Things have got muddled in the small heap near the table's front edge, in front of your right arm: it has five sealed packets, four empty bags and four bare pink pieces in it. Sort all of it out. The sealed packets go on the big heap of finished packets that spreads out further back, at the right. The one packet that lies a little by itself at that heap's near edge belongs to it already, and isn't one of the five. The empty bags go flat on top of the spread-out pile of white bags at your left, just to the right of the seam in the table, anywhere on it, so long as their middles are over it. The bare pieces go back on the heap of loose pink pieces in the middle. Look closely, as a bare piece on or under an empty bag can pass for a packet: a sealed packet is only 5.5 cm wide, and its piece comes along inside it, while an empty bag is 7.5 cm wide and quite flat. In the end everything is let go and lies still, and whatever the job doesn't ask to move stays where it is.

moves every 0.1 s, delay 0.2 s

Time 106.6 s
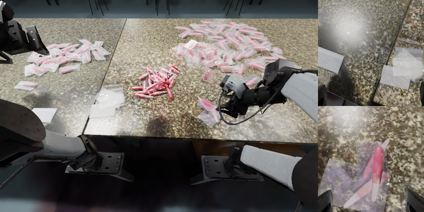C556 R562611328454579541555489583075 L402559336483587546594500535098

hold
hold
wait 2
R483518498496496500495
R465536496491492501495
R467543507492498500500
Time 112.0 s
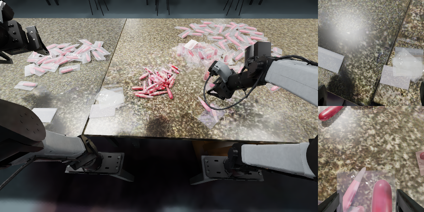C556 R558609348460579547562486577055 L402559336483587546594500535098

R548502565499523507500
R550502567499528508500
R554504569499531509500
R557504569499534509500
R560505570499535509500
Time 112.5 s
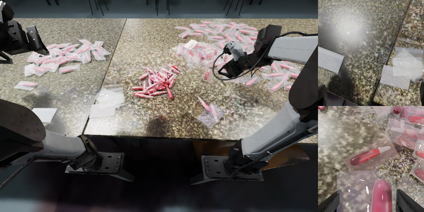C556 R578607377471575559581487557055 L402559336483587546594500535098

R562504571501535509500
R565503573502534508500
R568508572503531507500
R569514571502528506500
R556535552497519506500
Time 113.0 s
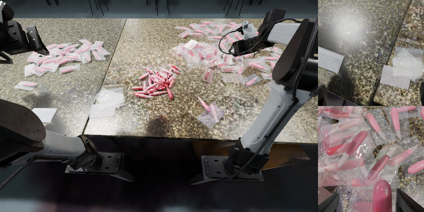C556 R601603410490569572598493520055 L402559336483587546594500535098

R543552537493512505500
R527557521492506504500
R519551515494504502500
R511538507496502501500
R509526504497502500500
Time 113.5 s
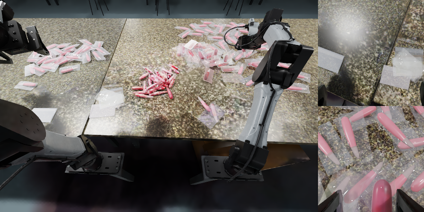C556 R619614429499571570600500502055 L402559336483587546594500535098

R507519500498502500524
R507517500498502499524
R506519498497502500513
R506521496496502500500
R506520497496502500500
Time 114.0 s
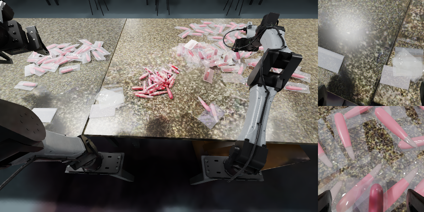C556 R620618431499571570600500502078 L402559336483587546594500535098

R506520497497502500500
R505519497497501500500
R504516497497501500500
R502512497
R500509498
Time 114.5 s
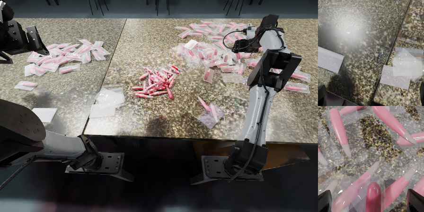C556 R621620431500572570600500500078 L402559336483587546594500535098

R499502500
R499496501
R499494501
R499494501
R499495501
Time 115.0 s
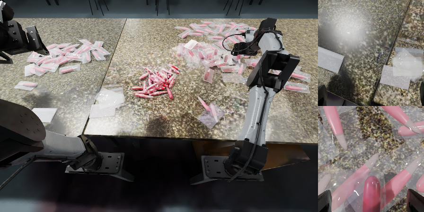C556 R621624430500574567600501500078 L402559336483587546594500535098

R499494501
R499495501
R499495501
R499495501
R499496501
R500496500
R500495500
R500496500
R499496501
R499496500
R500496500
R500496500
R500495500
R500495501
R500495500
R500495501
R500495501
R500495501
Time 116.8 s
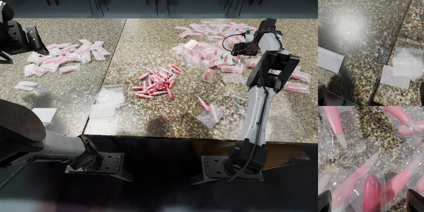C556 R621625430500574567600501500078 L402559336483587546594500535098

R500496501
R493483483497500502500
R487470466493500504500
R473463450494499503500
R464465443497499501500
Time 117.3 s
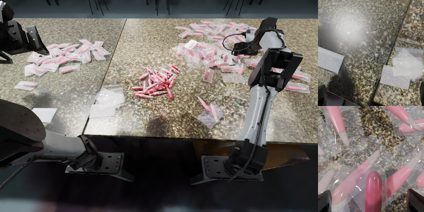C556 R620622427499576565600502500078 L402559336483587546594500535098

R457483438498502500500
R454501438498506500500
R451514438496510501500
R454518437494514502500
R458515437494517502500
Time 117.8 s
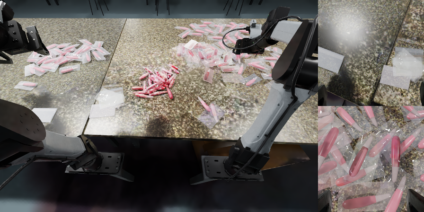C556 R605605403501574567600500499078 L402559336483587546594500535098

R461512438494520501500
R462511438494522501506
R463512438494524502506
R464515436494525503505
R465517435493526503500
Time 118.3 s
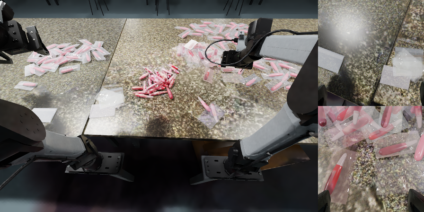C556 R583604378509576564599501484081 L402559336483587546594500535098

R466517434493526503500
R467517435494526503500
R467516434494526502500
R467516434494526502500
R473516435496528501506
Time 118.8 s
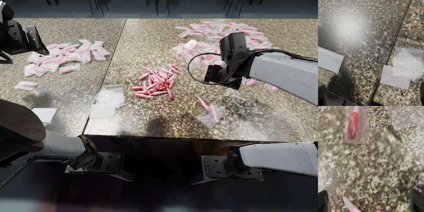C556 R561606347519583552593503463084 L402559336483587546594500535098

R479515436498530500506
R489513445501532500500
R495510455503532500500
R502508470505529500500
R505507480505524500500
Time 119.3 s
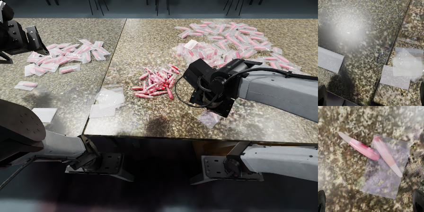C556 R549609322527588539583499445090 L402559336483587546594500535098

R506506491504517498500
R507506496502511496500
R507506499501506495500
R507506500500504494500
R507506500499502493500
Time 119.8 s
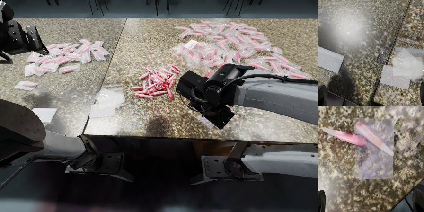C556 R548609315531588536569506428090 L402559336483587546594500535098

R507506500499501493500
R506505500499501494500
R505504499499500496500
R503503499
R502502499
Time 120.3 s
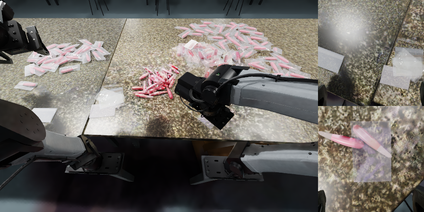C556 R549610315535587536568503426090 L402559336483587546594500535098

hold
hold
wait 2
R513522494497500495500
R526543488493501489500
R522549498498499491500
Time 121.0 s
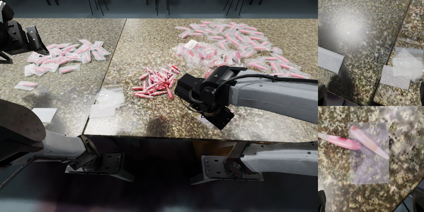C556 R551612314538586535568500426090 L402559336483587546594500535098

R512542513505497496500
R504528519507496499500
R504520514504496498500
R503513510502497499500
R503509507
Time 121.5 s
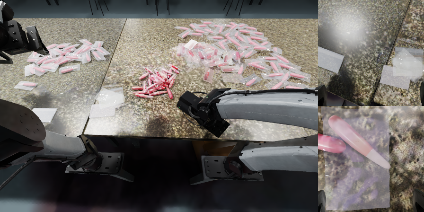C556 R555629316541583537568499427090 L402559336483587546594500535098

R502507505
R502507504
R502508503
R500506503500499501500
R498503504
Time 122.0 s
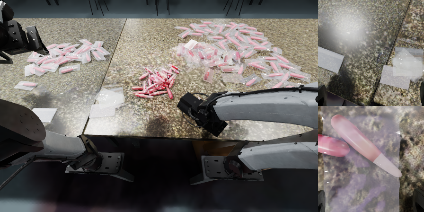C556 R555633319541582540570500428090 L402559336483587546594500535098

R499502502
hold
hold
hold
R499501501499500501495
R499501500499500501495
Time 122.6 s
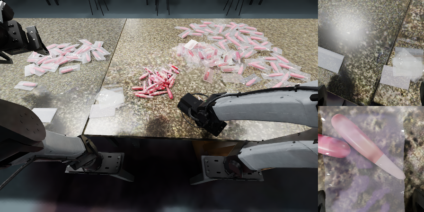C556 R555634319541582541571500429090 L402559336483587546594500535098

R499501500499500501494
R499501500499500501494
R499501499499500501494
R499501499499500501494
R499501499499500501494
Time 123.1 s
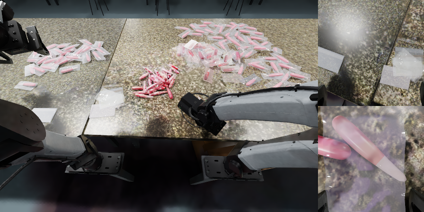C556 R556634320541581541571500429081 L402559336483587546594500535098

R499501499499500501494
R498501499499500501494
R498501499499500501495
R498501499499500501495
R491481508504500505507
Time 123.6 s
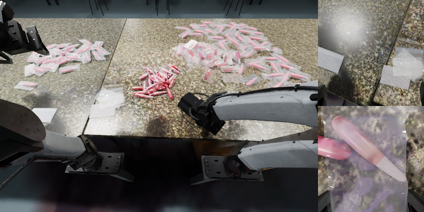C556 R556634320541581541571500429076 L402559336483587546594500535098

R483461517508500509500
R485446516507500508500
R490438513506500504500
R499448505503500500500
R501456504502500499500
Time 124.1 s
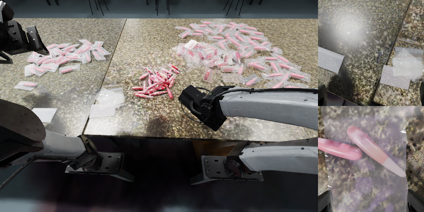C556 R554623320538583540570502429076 L402559336483587546594500535098

R501467503502500499500
R500475504503500499500
R499482505504500500500
R498485507505500501500
R497486508505500502500
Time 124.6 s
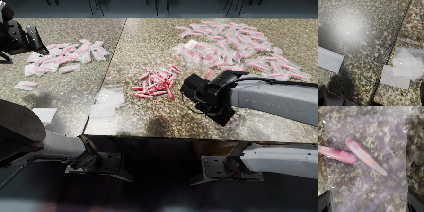C556 R555614319541584537570497429076 L402559336483587546594500535098

R497486508505500502500
R497486508506500501500
R497486508506500501500
R498488506505500500500
R500492504503500500500
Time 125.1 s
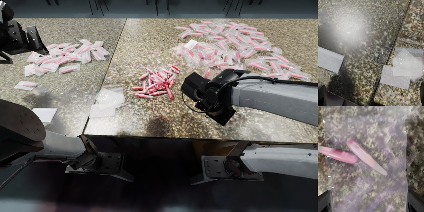C556 R555612319540584538570499429076 L402559336483587546594500535098

R501496503
R501498501
hold
hold
hold
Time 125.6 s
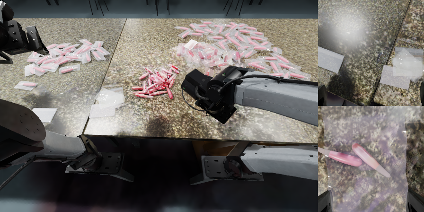C556 R555610320540583540570501429076 L402559336483587546594500535098

hold
R478500504500492500500
R456499507499484499500
R439501512497473499500
R433504515497467500500
R434505515495460499500
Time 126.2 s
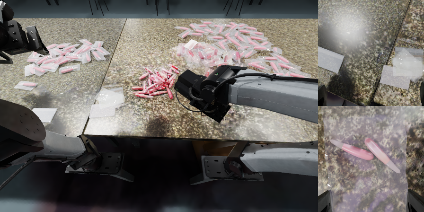C556 R543609323533582546580502440076 L402559336483587546594500535098

R434506513492454497500
R434507513491450495500
R432508512491446494500
R430508510491443493500
R427508509492441493500
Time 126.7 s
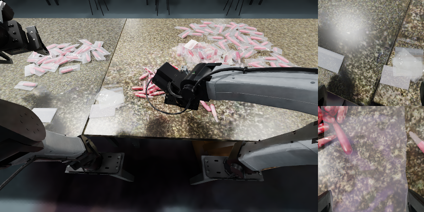C556 R519608332507583556598504482076 L402559336483587546594500535098

R422507510493440494500
R417506510494440495500
R410505511496439496500
R405504512497439498500
R408513504496442497500
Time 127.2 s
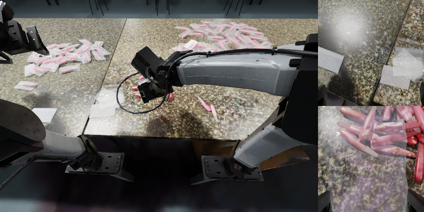C556 R485608341474586543584498555076 L402559336483587546594500535098

R413523495495444495500
R430536491494460495500
R441544489493474496500
R459542491494486498500
R469538496495493501500
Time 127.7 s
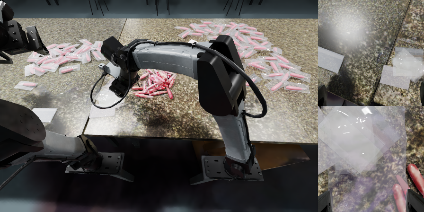C556 R454615346463590521542496591076 L402559336483587546594500535098

R480527497496496502500
R484519496497497503500
R488513494496497502519
R491512492496497502519
R493513491496497501511
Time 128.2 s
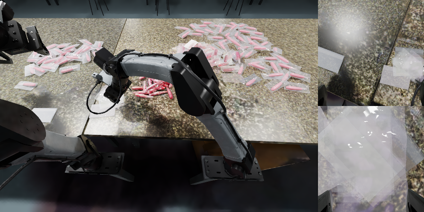C556 R447623348463591520539496592079 L402559336483587546594500535098

R494515490495497500500
R495515490495497500500
R495515490495497500500
R495513491496497500500
R497509493497498500500
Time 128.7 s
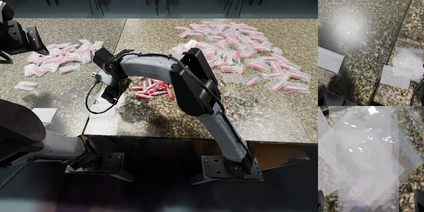C556 R446623348462590519539497592093 L402559336483587546594500535098

R498504496
hold
hold
hold
hold
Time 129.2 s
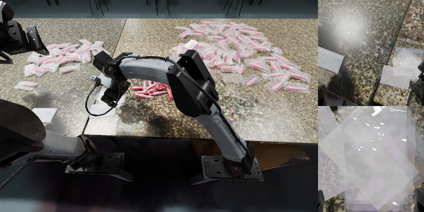C556 R445625345461591515537500593093 L402559336483587546594500535098

R512479500500501500500
R523457500501502501500
R548451495499504499500
R567445493499506499500
R580454498500510499500
R583469501501513499500
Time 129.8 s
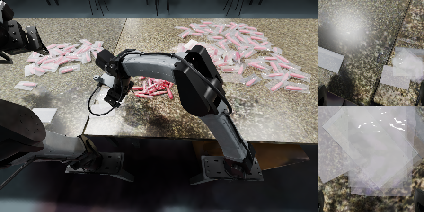C556 R454621342465593513538501593093 L402559336483587546594500535098

R584484501501517498486
R585490501500519497486
R587489502500523496481
R588488503500525496488
R590489502499527495483
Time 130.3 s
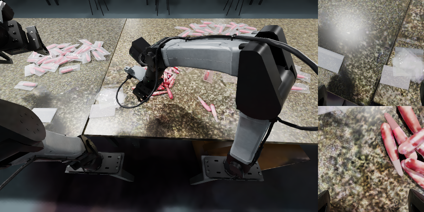C556 R490613341472595516556503583075 L402559336483587546594500535098

R592492499498527494488
R593495498497527494482
R593496496497526494487
R588497493496523495483
R583498489496519495488
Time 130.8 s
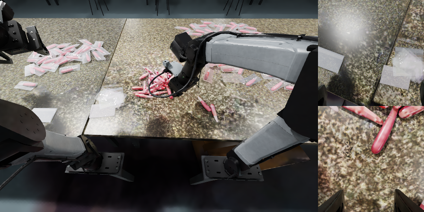C556 R522611342483597518579502562049 L402559336483587546594500535098

R568498488497510496492
R555498487498504496500
R536498488499499497500
R524498489499497498500
R513498490500496498500
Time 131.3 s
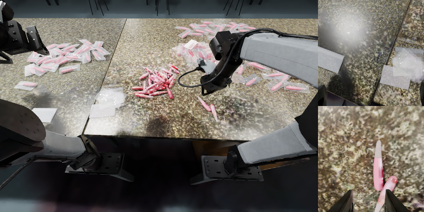C556 R553611340492599515591501542033 L402559336483587546594500535098

R507498491
R505498491
R505498492
R505498492
R505498492
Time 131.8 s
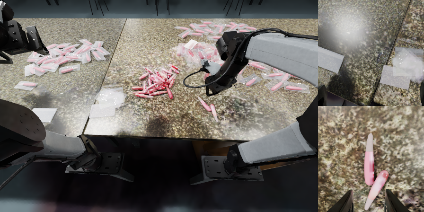C556 R555611340492599514589500546033 L402559336483587546594500535098

R504498494
R503499496
R502500498
hold
hold
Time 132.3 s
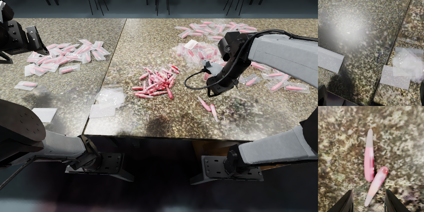C556 R555610338492599515589500546033 L402559336483587546594500535098

hold
R500523493494501499500
R499545487489501499500
R498555496492502499500
R496553508497503499500
R496538512501503500500
R497528509501503500500
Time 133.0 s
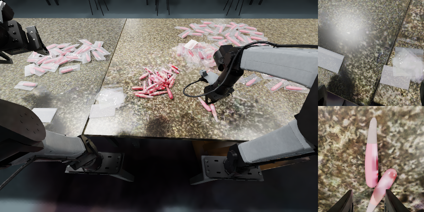C556 R556625337493599510589502545033 L402559336483587546594500535098

R497520504
R497516502
R497514501
R497513501
R497512502500501500500
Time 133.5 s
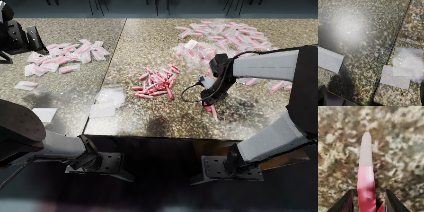C556 R555632340493599513590501543033 L402559336483587546594500535098

R497511503
R497508501
R497507500
R497506500
R497506500
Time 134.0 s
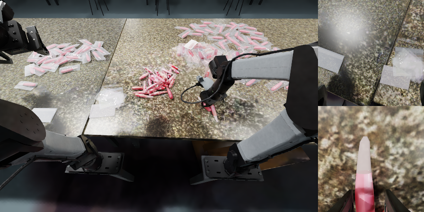C556 R555634340493599514590501543033 L402559336483587546594500535098

R497506500
R498505500499500500495
R499503500500500500495
R499502500500500500494
R499502499499500500494
R499502499499500500494
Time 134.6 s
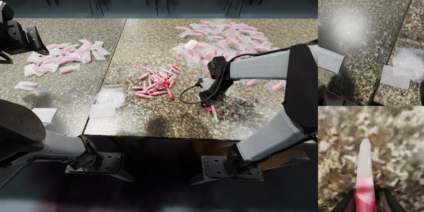C556 R555635341493599514590500543028 L402559336483587546594500535098

R499501499499500500494
R499501499499500500494
R500501499499500500494
R500501499499500500494
R500501499499500500494
